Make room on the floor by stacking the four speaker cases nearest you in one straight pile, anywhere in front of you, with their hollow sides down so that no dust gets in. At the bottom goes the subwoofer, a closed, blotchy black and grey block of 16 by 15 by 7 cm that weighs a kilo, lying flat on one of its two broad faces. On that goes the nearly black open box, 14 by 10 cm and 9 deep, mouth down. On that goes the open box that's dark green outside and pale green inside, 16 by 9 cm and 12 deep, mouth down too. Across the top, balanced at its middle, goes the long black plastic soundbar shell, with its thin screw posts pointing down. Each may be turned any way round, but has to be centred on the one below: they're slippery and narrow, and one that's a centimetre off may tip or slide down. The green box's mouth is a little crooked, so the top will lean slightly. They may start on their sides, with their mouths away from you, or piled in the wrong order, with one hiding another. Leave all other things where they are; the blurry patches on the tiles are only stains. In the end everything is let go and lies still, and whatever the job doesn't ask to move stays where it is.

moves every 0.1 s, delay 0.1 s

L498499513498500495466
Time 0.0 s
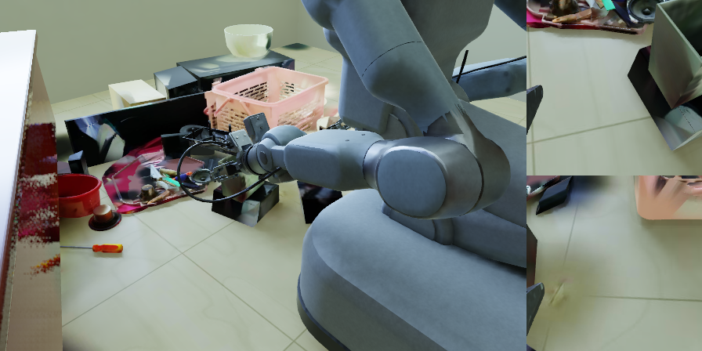C532 R548639543436558551562500578102e665562456 L473638477456558568583498556101e552565354

L496498526497499489466
L494489537498499489460e472535522
L495488536497499491460e467534523
L499485535496500493460
L503483534496499494466
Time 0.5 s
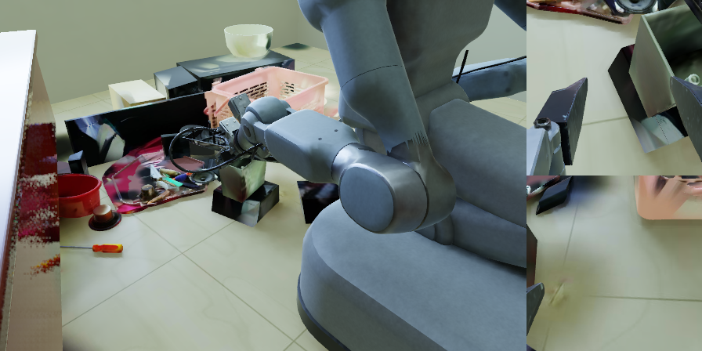C532 R548639543436558551562500578102e665562456 L472638489466571562580488559044e540577363

L507480533494500498481
L512479532493501500492e405511528
L516475534493500501500
L515474532493499502500
L511482523e470510536
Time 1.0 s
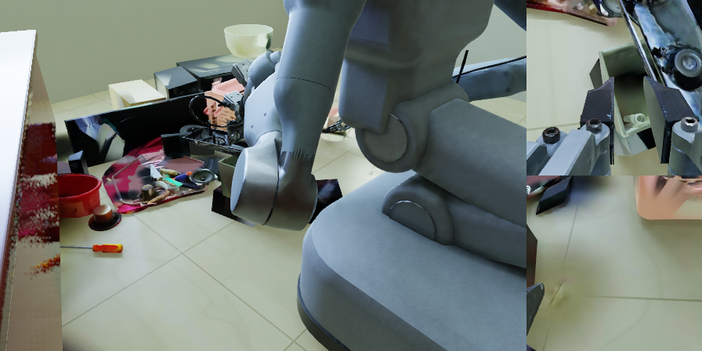C532 R548639543436558551562500578102e665562456 L476629503466580550577493564019e502585374

L504492511e485501512
hold
hold
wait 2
L498507500500493503500
L496514501499486506500
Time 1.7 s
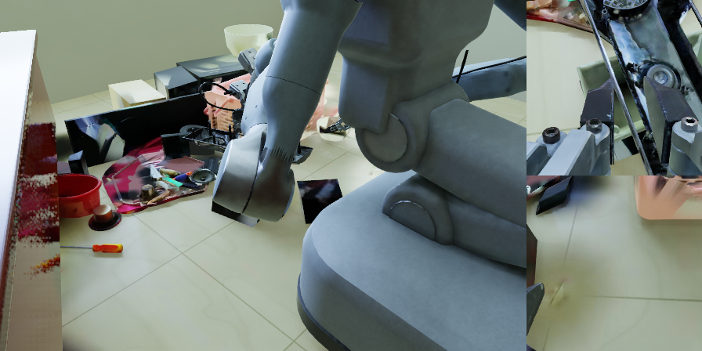C532 R548639543436558551562500578102e665562456 L477626507463579549576495565019e496588383

L503520503499485505500e515514522
L502520503499485506500e515513523
L498519504499487506500
L498520505500489504500
L493517505499493503500
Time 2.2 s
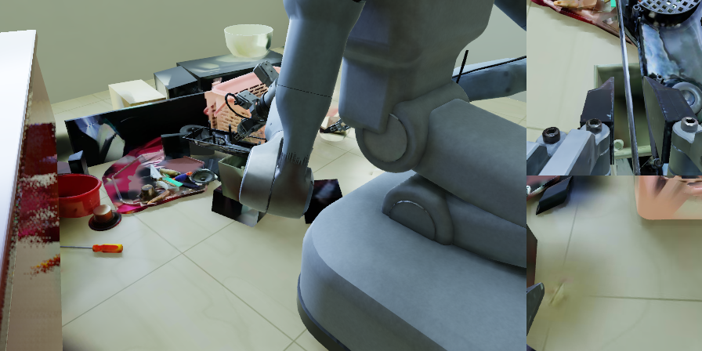C532 R548639543436558551562500578102e665562456 L475634508443574536556502583019e505594393

L494514505e512504506
L493510504e511503502
L494509501
L496505501
L497503502
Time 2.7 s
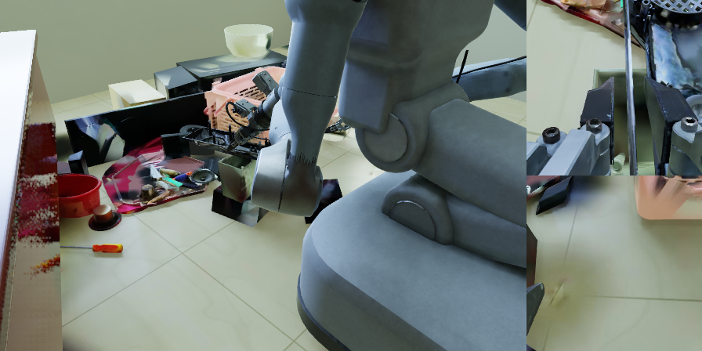C532 R548639543436558551562500578102e665562456 L473640510441574533553504585019e509596396

L496504503
L495505503
L495504502e505501501
L496502502e506501501
L498503501
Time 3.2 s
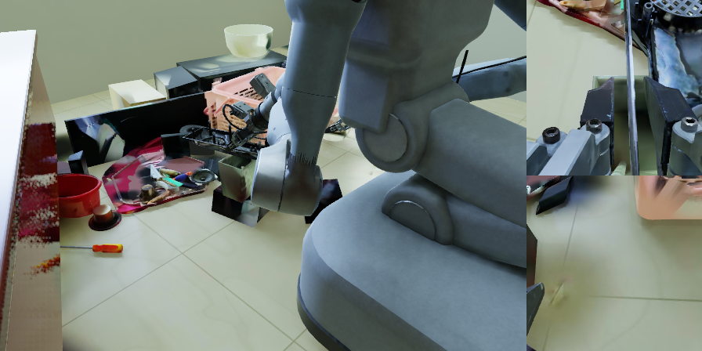C532 R548639543436558551562500578102e665562456 L471641511441573533553504585019e509596396

L499502501501499500482
L499501500501499500482
L500501500500500500490
hold
hold
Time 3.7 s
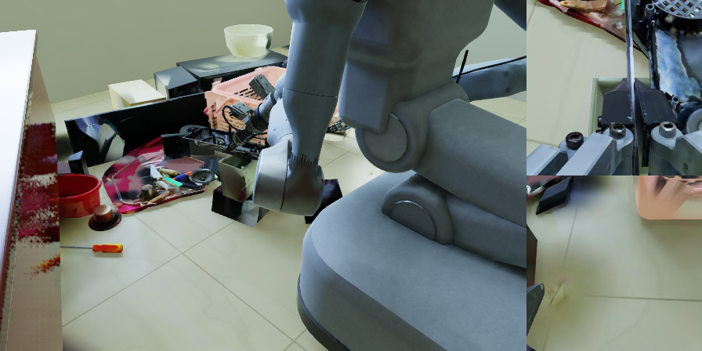C532 R548639543436558551562500578102e666562457 L470642512440573533552504585003e509596395

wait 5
L499487493
R500501499500499500500 L497474486
R500505497500493498482 L490472483502501501498
R500509495501489497482e515496528 L487479483503502501498
R502512496501486496464e517495535 L485489480502503501498
R501514493501482496473 L484492480503503501498
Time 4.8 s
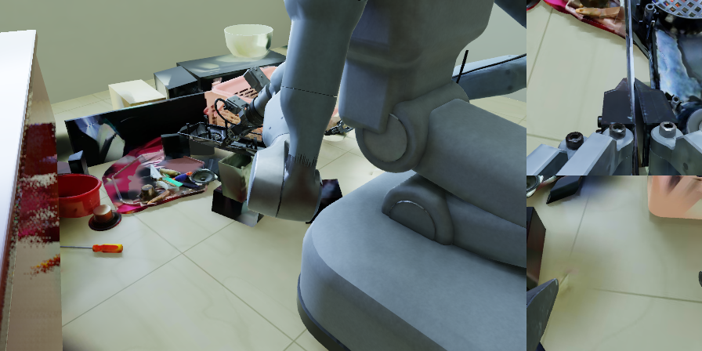C532 R548641542433560543553498585082e669561464 L467634504441573535555504584003e507593388

R502515495501482495460 L482494478503503501498e486481466
R502516496501482495473 L483495478502503501498
R501515495502482495476 L483495478502503501498
R502515495502482495488 L483495479503503501498
R501514493501481495494 L483497480502503501498
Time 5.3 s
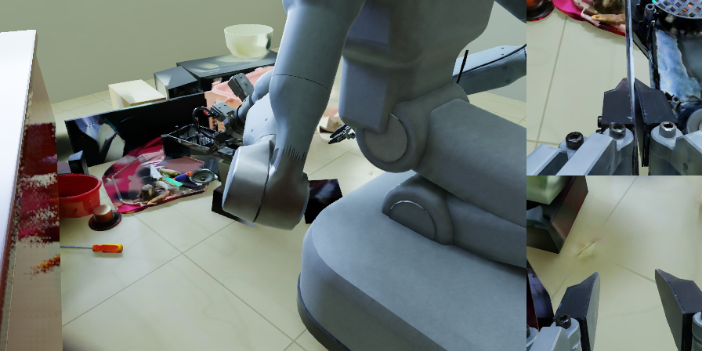C532 R548648537427565518518493598032e675559486 L458633492444571542560500580003e498581370

R502514495501481495500 L484499480502503501498
R501513495500482496500 L484500481502502501498
R502513495500482496500 L485502481501502501498
R502513495500482496500 L486505483
R502512496500482496500 L485507482501502501498
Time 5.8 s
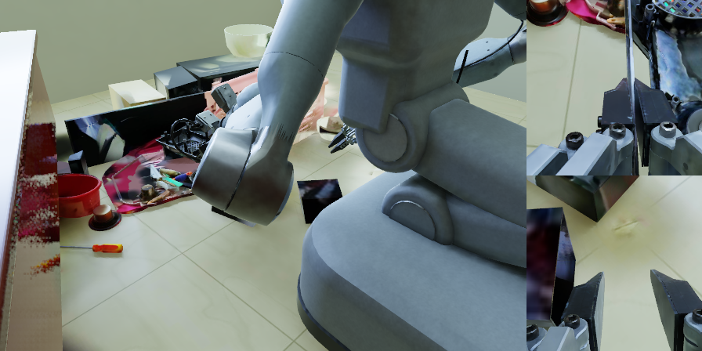C532 R549654534429570496487493599031e674558503 L452635484445570546563499577003e492569359

R502511497500482496500 L486510483e490477486
R502510498500481496500 L486511482500501501498
R502509498500482496500 L488514484
R502509498499482496500 L488515485500501501498
R502508498499482496500 L489517486
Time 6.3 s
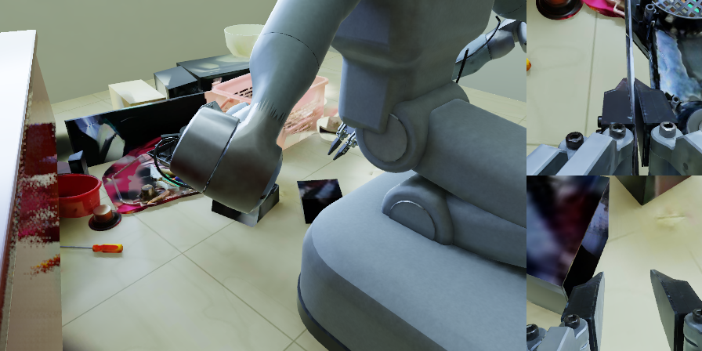C532 R550659530441575470451497587031e667561520 L446642475446569549566498575003e488559353

R502508501499482496500 L488518486
R502507500499482496500 L489519486500501501498
R502507500499482496500 L488519486
R501507498498482496500 L488519486
R501507499499482496500 L489519487
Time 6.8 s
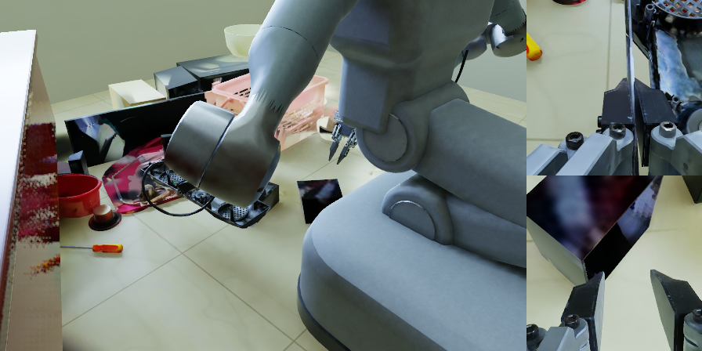C532 R551662529458577453427502568031e656566529 L442652468447568550567498575003e488557351

R501507499499482496500 L490520487499501501498
R501507498498482496500 L491520487
R501507498498482497500 L491520487e507505500
R501507499498482497500e468501525 L490520488e508507501
R502508499499482496500e467497528 L489520487
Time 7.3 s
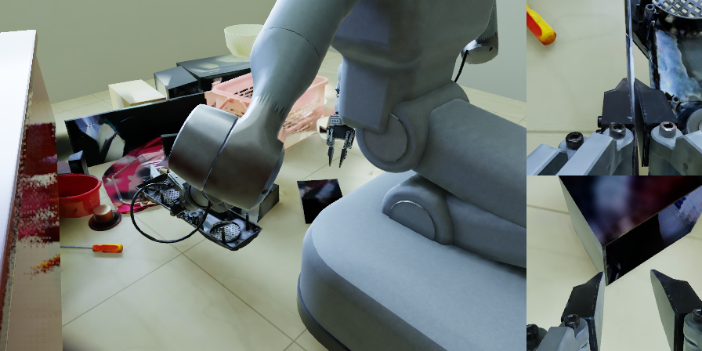C532 R552665527481578440409509540031e641572537 L437662462447569550568499574003e489558351

R504508500499481495500 L488519487500500502498
R502507498499483496500 L490517489
R500505499499486497500e472498516 L493516491
R502504499499489497500e477492518 L493512494
R502503502500494498500 L496505498
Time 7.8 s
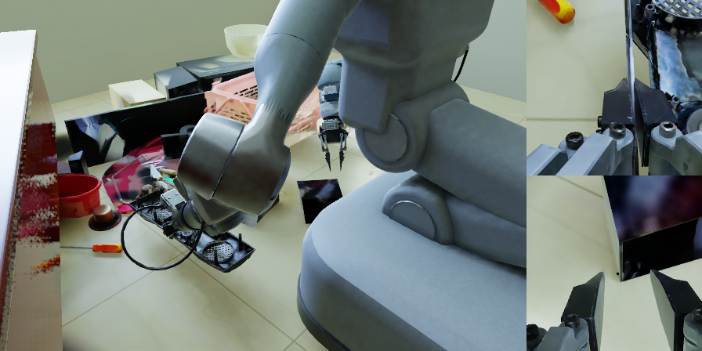C532 R553668526505577436402516512031e627572547 L433672456446568549568500574003e491560352

R501502500500497499500 L498505500
R502502500500497499500 L499506502
Re492488514 L499507501
R500501500500498500500e492484517 L498505501
R504502503 L498505501
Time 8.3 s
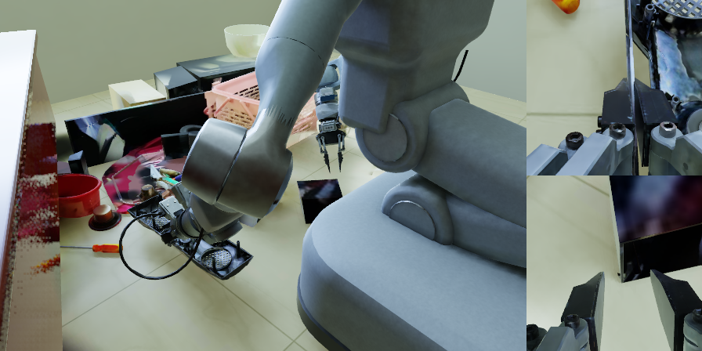C532 R553668526510576436402517505031e622569552 L432676454446568549567500574003e492562353

R502501501500498499500 L499505502
Re492490510 L499504502
Re493490510 L499501502
R503501502 L499499503
R502501501 L500498504
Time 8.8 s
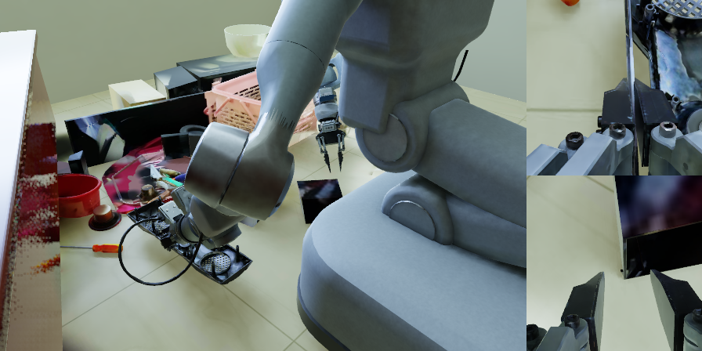C532 R553669526511576436402518504031e620565556 L432678454446568549567500574003e492563354

L500498504
L500498503
L500498503
L500498503
L500498502
L500498502
L500498502
L500498502
L500498502
L500499502
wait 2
L500506501500502499498
L500513501501502499498
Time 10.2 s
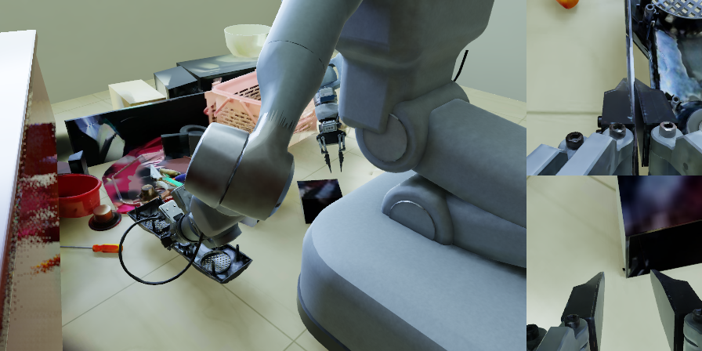C532 R553669526511576436402518504031e620565556 L432678455446568550568500573003e492564354

L498516498
L500516498
L500510499
L499507499
L499507500
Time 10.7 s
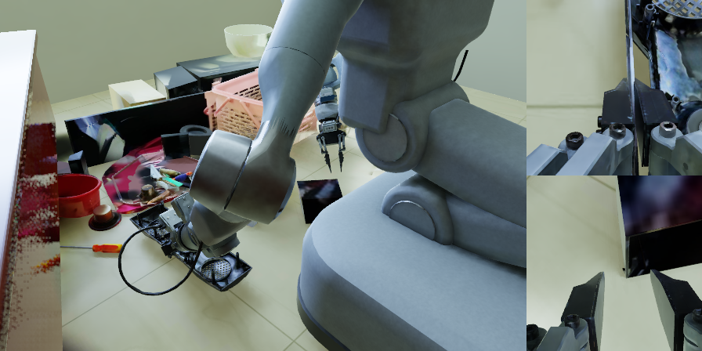C532 R553669526511576436402518504031e620565556 L432684455447568551569499573003e493567357

L500508500
L500507499
L500507499
L500507500
L500505500
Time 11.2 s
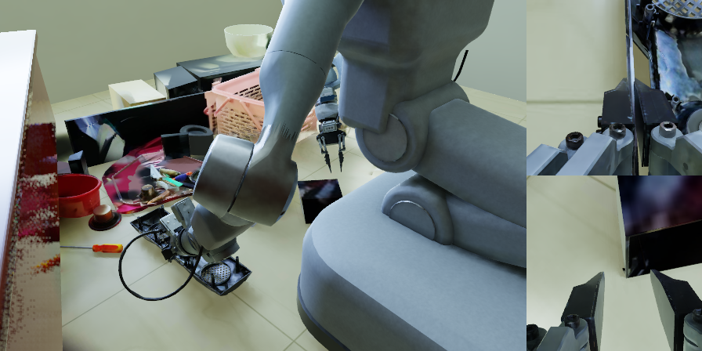C532 R553669526511576436402518504030e620565556 L432687454447568551569499573003e494569358

L500503500
L500501500500500500515
L500501500500500500515
L500501500500500500512
hold
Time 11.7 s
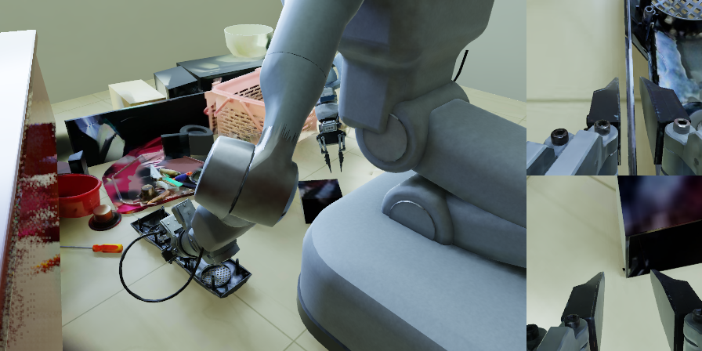C532 R553669526511576436402518504030e619565555 L432688455447568551569499573015e494570358

hold
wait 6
R501513492499497500500 L506493494
R502526485499495500500 L511486489
R504530479499496500500 L513482486
R505529480499497500500e485505499 L512480487
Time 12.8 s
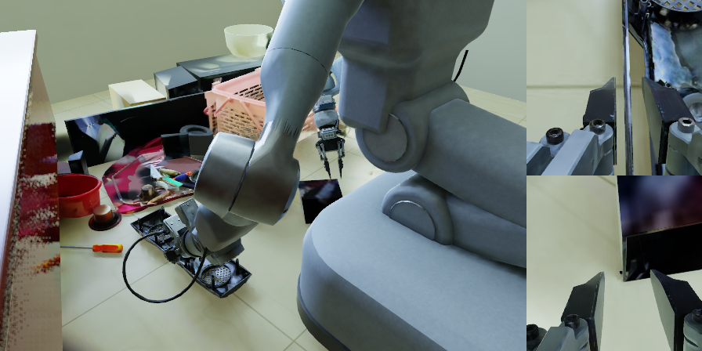C532 R553675523514576436401517499030e616568554 L435685452447568551569499572016e494566355

R505525482e486502501 L514476486
R505521484 L515473484
R504512491 L510482491
R503507492 L509485493
R501505495 L508482491
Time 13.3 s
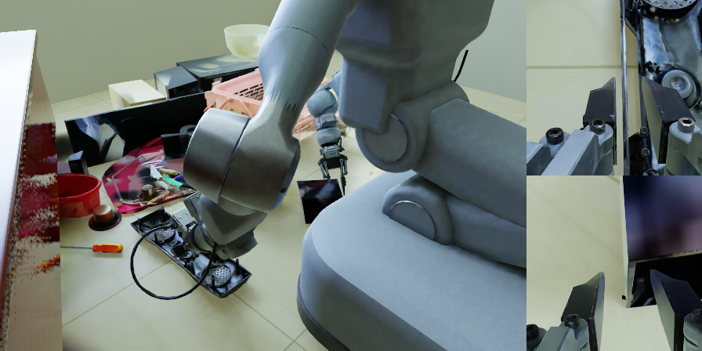C532 R556685516515576436402517497030e612570553 L441676445447568551569499572016e493556348

R501505494e493498503 L508483491
R501504495e493496505 L507486493
R501502498 L504490496
R499501498 L503492496
R499501497 L502492497
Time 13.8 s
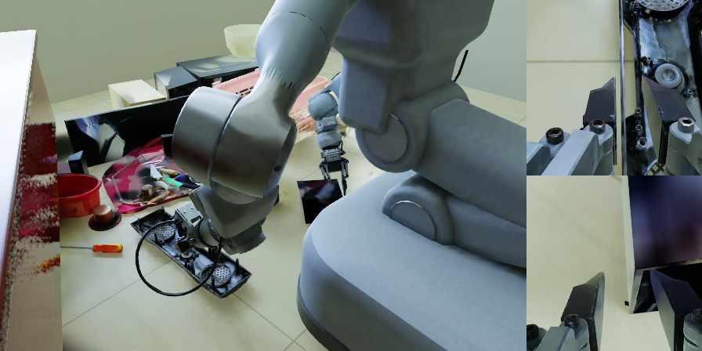C532 R556687514515576436402517497030e611569554 L445669442448568551569499572016e492549345

R499501497 L502492496
R499501498 L502492497
R499501497e494497503 L501493496e502493496
R500501497e494497504 L501493497e503493496
L502494497
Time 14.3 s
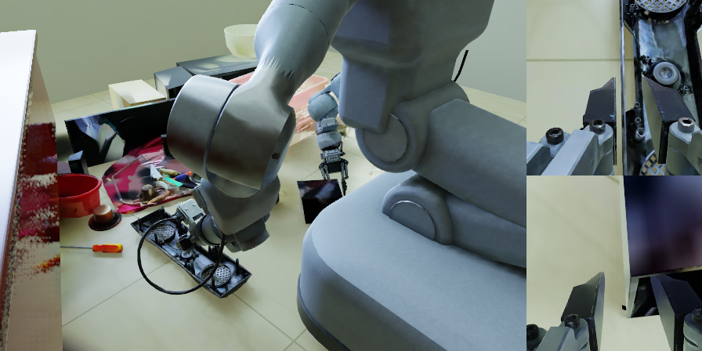C532 R556687514515576436402517497030e610569554 L447666440447568551569499573016e492545343

R499500499500499500470 L501496499
R499500499500499500470 L498497500
R499500498500500500481 L497498500
L498499500
L498499500
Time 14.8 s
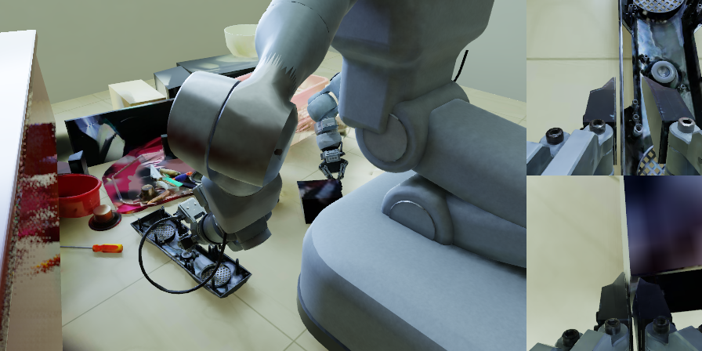C532 R556687514515576436402517497003e610568555 L448665440448568551569498572016e492544343

L498499500
L498499500
L498499500
L498499500
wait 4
R499485501 L502497502501500499500
R497470501499501501498 L503495505502501498500
R494474502 L503497504
R487471503498505506498 L510487516505502496528
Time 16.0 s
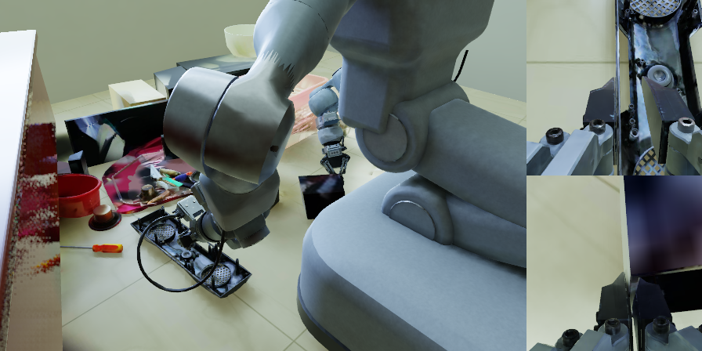C532 R556681513515575436402517498003e614565557 L447664441449568552569497572016e491543343

R483461504496509509498 L519477529509504492528
R480454509495512511498 L522468539512506491540
R477453507495512512498 L523466540512506490533
R477454506495512512498 L525465541512506490540
R477454505494512512498 L525465542513506490537e496494500
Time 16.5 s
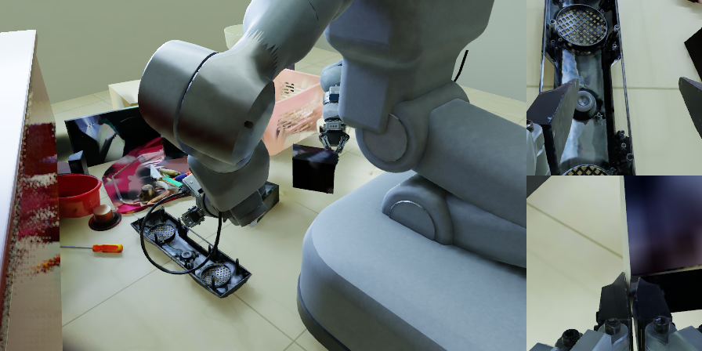C532 R547660517487570429402500518003e628555559 L458649459465563569573472563074e486537343

R474457505494511511498 L525465540513506489527e498497500
R471460505494511511498 L523465539512506489513
R466463503494512511498 L522464539512507490500
R464466503493512510498 L522462539513507490500
R466473502494509508498 L518467533511506491500
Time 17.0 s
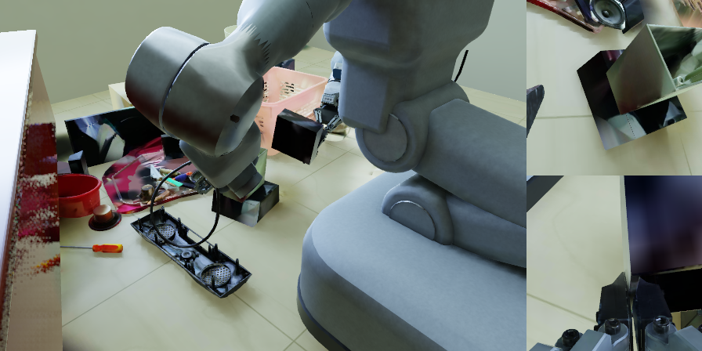C532 R534642518462558428408488538003e636550559 L469633477484552584571447547100e483536344

R469479502495507506498 L515473528509505492500
R469481501495507506498e497510496 L513475525508504493500e504511502
R480488502497505504498e499508496 L509484515505502495500e505509500
R478490502497505504498 L509483516505502495500
R469488501495506505498 L512479521507504493500
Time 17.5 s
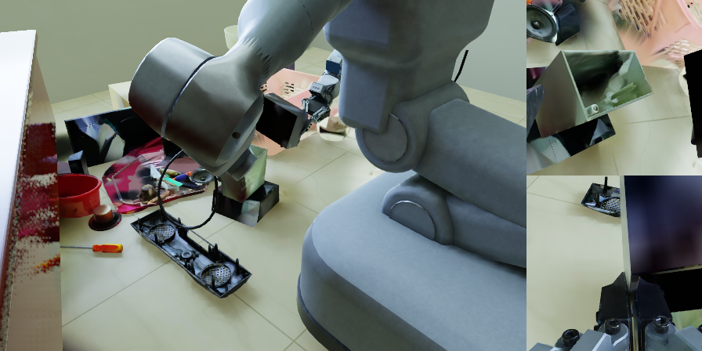C532 R520634519448547429416483551003e636553557 L476621490497542591566432533100e483540345

R466485501495507505498 L514476523508504493500
R477490502497505503498 L509485515505503495500
R481492502497504503498 L509487513505502496500
R480492501497504503498 L509487512505502496500
R482492502497503503498 L509489511504502495500
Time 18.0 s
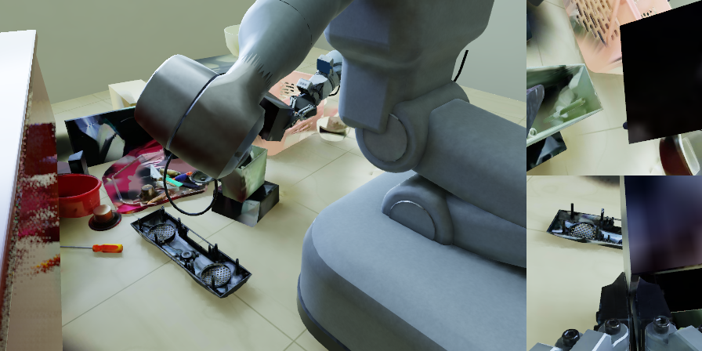C532 R508629518440540431421482559003e632556557 L481612498505532595561424523100e483544347

R485493502498503502498 L506491509503502496500
R487494502499502502498 L505493507502501497500
R489494501499502502498 L504495505502501498500
R490494501498502502498 L505496505
R491494502 L504496505502501498500
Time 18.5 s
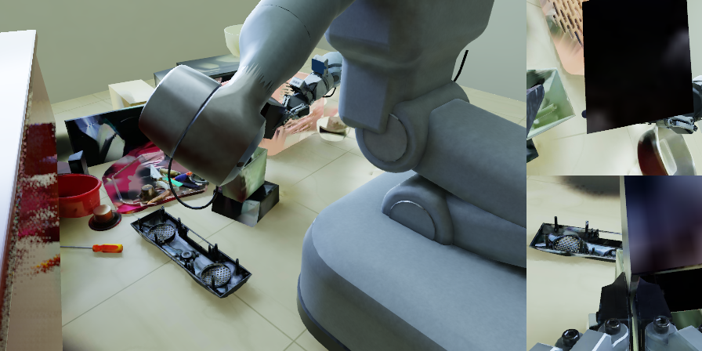C532 R502628518436536432424482563003e630559556 L483608502509528596558420518100e484547348

R491495502499501502498 L504496505502501497500
R490494502499502502498 L504496505
R492495502 L503498503
R496496501 L503499501
R497497501
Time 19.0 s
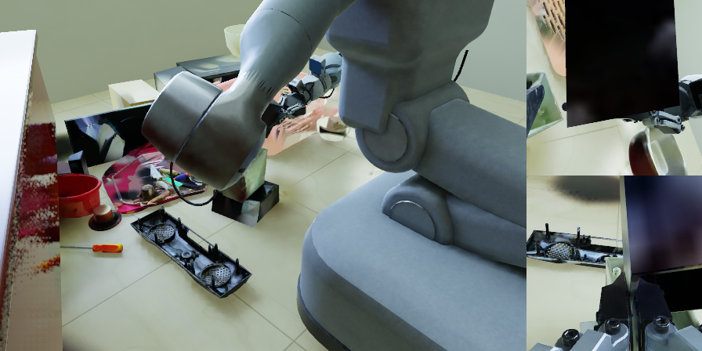C532 R500627519434534433426482565003e629560556 L484606504511526596557419515100e484549349

R498497501
R498497501
R498497501
R497496502
R497496502
R498497501
R498497501
R498497501
R498497501
R498497501
R498498501
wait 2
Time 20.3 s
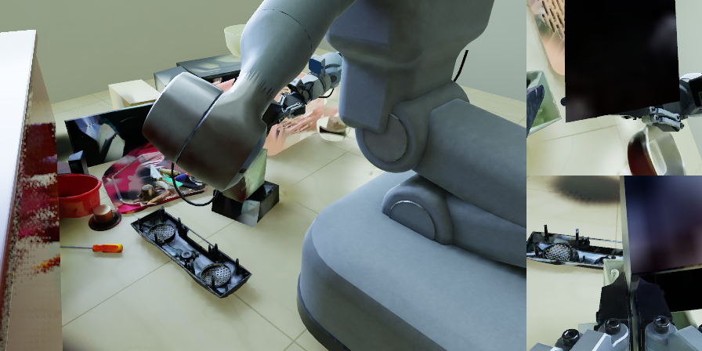C532 R499626519434534433426482565003e629560556 L485606504511526596556419515100e484550349

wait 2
L502505510499502499500
L505510521497504498500
L503510525497504499500
L503508524498503499500
L502508522
L501507519
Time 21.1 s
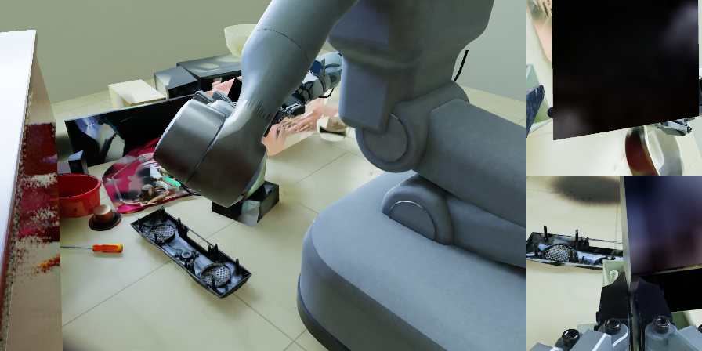C532 R499626519434534433426482565003e629560556 L488610513517529594554417516100e484560356

L500505512
L500504509
L500504509
L500503509
L500503508
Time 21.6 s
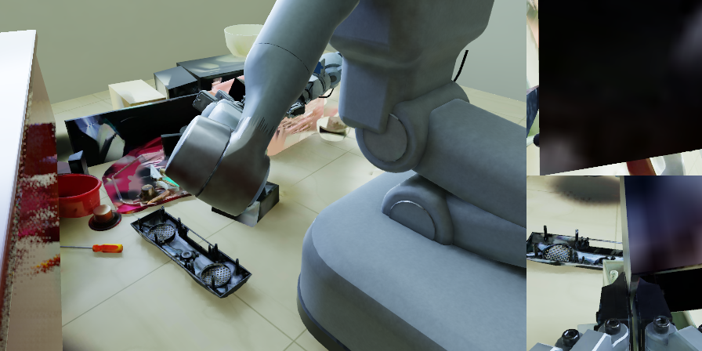C532 R499626519434534433426482565003e629560556 L489612519517529594554417516100e485567361

L500503505
L500503505
L499503506
L499502505
L499502503
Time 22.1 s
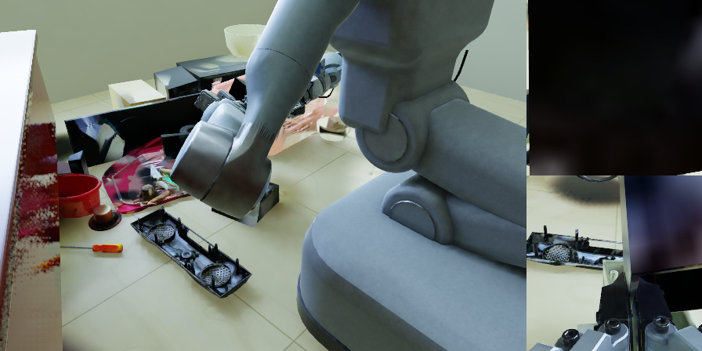C532 R499626519434534433426482565003e629560556 L489613523517529594554417516100e486570363

L499502503
L499502502500501501460
L499501501500501501460
L499501500499500500460
L499501500499500500460
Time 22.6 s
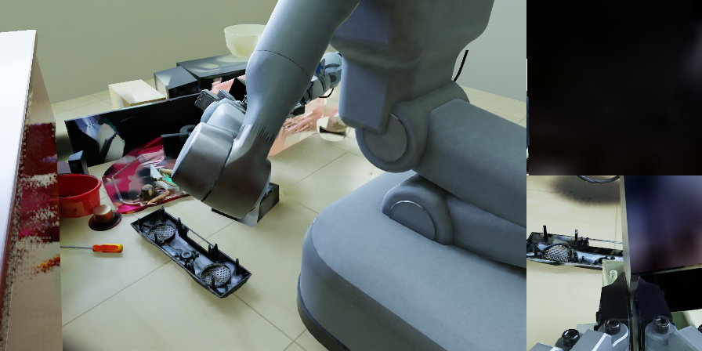C532 R499626519433534433426482565003e629560556 L489614524517529594555418515095e486570364

L499501500500500500460
hold
hold
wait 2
R500499499500500500527
R500499499500500500527
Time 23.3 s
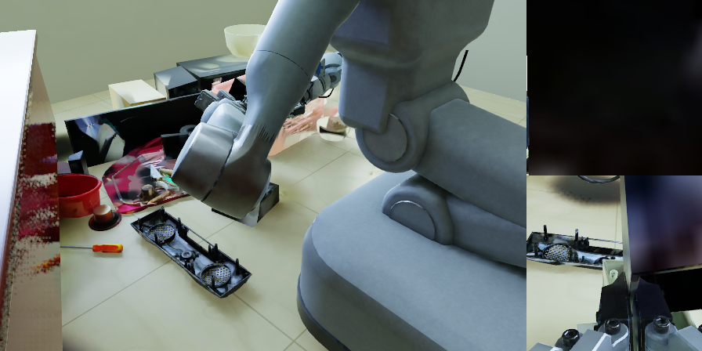C532 R499626519433533433426482565007e629560556 L489614524517529594554418516095e486571364

R501500500500500500521
R501502501500500500506
R501502501
R501502502
R501502501
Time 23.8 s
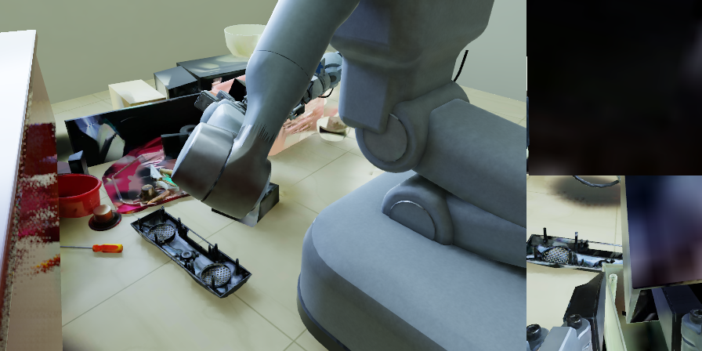C532 R499625518433533433426481564029e629560556 L489614523517529594554418516095e485570364

R502503501
R502503501
R501502501
R501503501
R502503501
R505501505 L499500498
R509499509 L497501497
R514499515501500498500 L492502496500501501490
R517499518 L487502496
R511510514503498495500 L475498503498503504490
R505523508505497492500 L468492510497506507490
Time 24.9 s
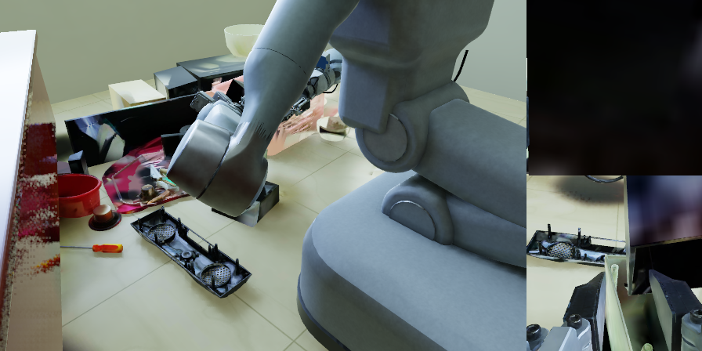C532 R504624523435535433425482564029e631557557 L486615522519530593556418515095e484569365

R501517503504498495500 L474491510499503506490
R497517497504498494500 L478493514500503505490
R493522494505497492500 L480497518498506506490
R491520491504496492500 L474493522499505507490
R496513497502498495500 L484496514500502504490
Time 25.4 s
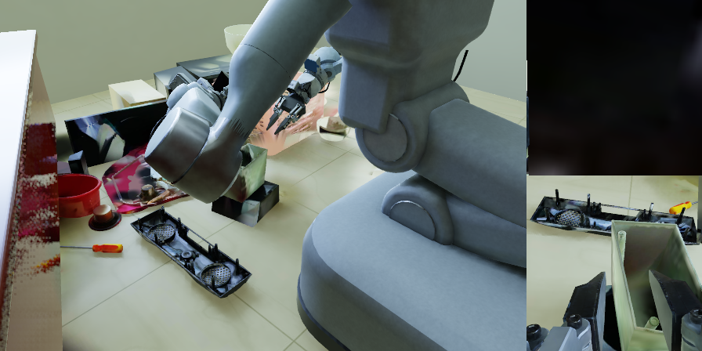C532 R501633523443547433420486558029e625558558 L475611529524536590566426512095e475570373

R495509497502499496500 L491501512499502503490e485496513
R495510494503498495500 L494503513499503503490e482495515
R493507491503498496500 L490501514499502504490
R495506494502498497500e492506498 L492502511499502503490
R496506495501499497500e493506497 L495501509
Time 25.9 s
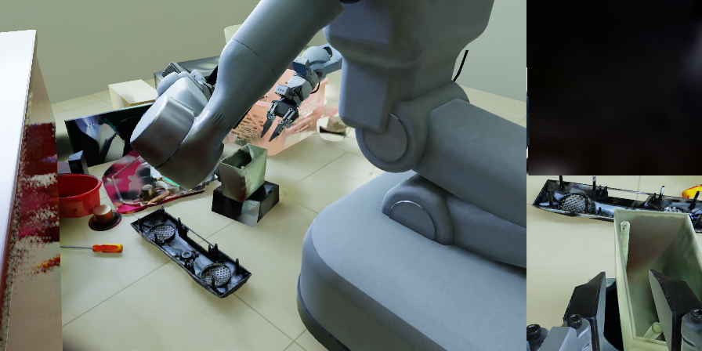C532 R498637520448554433417488555029e619560559 L470611536526539589571430510095e468569381

R496505497501500497500 L495501508500501501490e488493508
R498506498501499497500 L496502507e486490507
R498505497 L495502506499501502490
R498506497502499498500 L495501506499501502490
R500506498502500497500 L496501505
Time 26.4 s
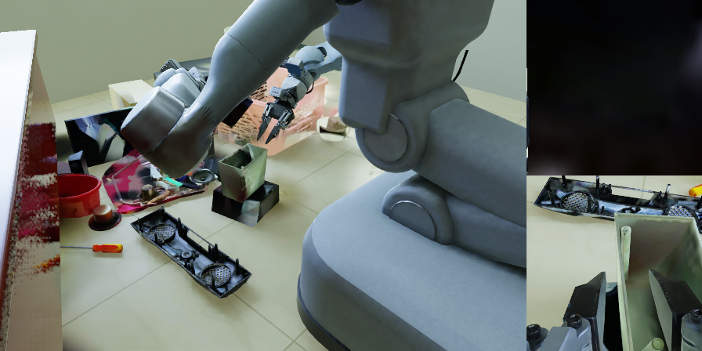C532 R495638517451556433416490554029e616562559 L468611540527540588573432508095e464567385

R500503499 L498501503
R501502499 Le494494501
R502503500 Le494494501
R502503500 L498501499
R502503500 L498501499
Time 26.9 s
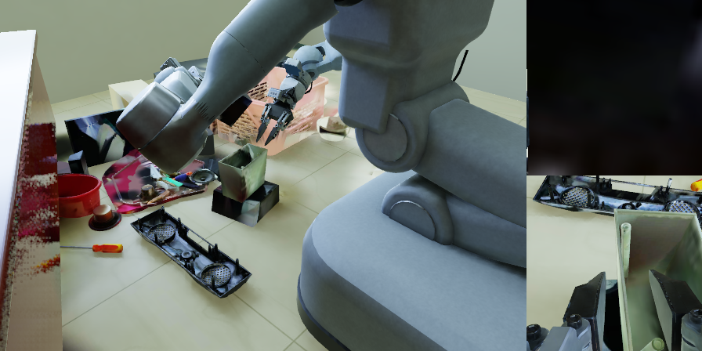C532 R495639517452557434416491554029e614562559 L468611541527540588573432508095e462566386

R502503500 L498501499
R502503500
R501502500
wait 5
R496512495501499498500
R491522489503497497500
R493515490502498498500
R494512493501500498500
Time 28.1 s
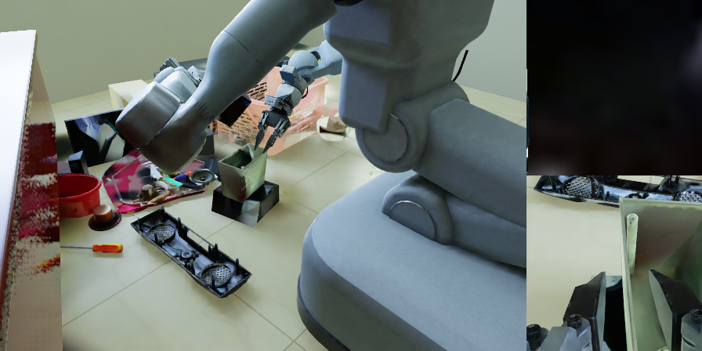C532 R493645513455561434414492551029e610565558 L468611541527540588573433508095e462566386

R493514493
R493512490500499499500
R496510492
R496509494
R496507493
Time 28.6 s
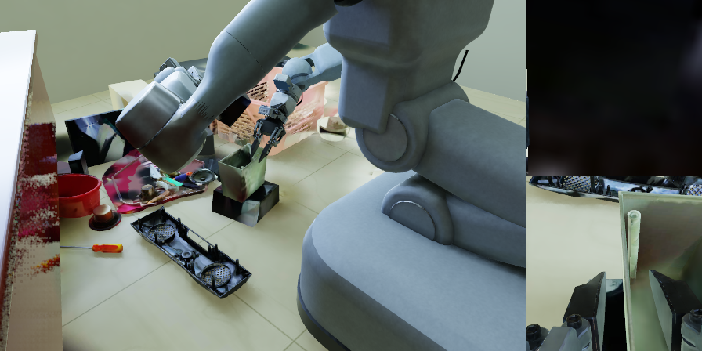C532 R490650510457562435414493551029e605567556 L468611541527540588573433508095e462566386

R496506494
R498504496
R498504496
R497504496
R498503496
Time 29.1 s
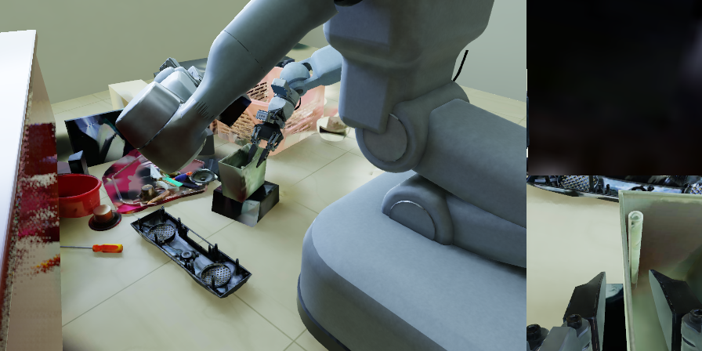C532 R488652508457562435414493551029e603569555 L468612541527540588573433508095e462566386

R499503497
R499503498
R499501498500500500471
R499500499500500500471
R500500499500500500482
